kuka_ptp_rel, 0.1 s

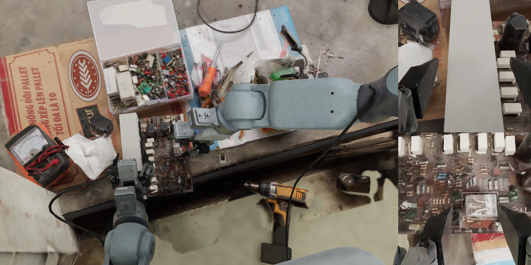R joints 9 63 -83 82 55 -24 -20, 440 45 74, 4 49 -87, 99 -10 -1, 41. L joints 82 -67 -13 -108 -24 26 -17, 450 171 98, 80 -11 -59, -13 -99 0, 63. Camera 116 83 1327, 27 -7 -96, -26 -97 0

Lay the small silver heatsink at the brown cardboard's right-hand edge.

R: PTP_REL {A1 2.30, A2 0.75, A3 -2.24, A4 -0.93, A5 -4.56, A6 3.09, A7 -4.97}
L: PTP_REL {A1 2.33, A2 0.45, A3 -0.76, A4 -2.83, A5 0.56, A6 -1.54, A7 -0.93}
L: GRIP(64.1)
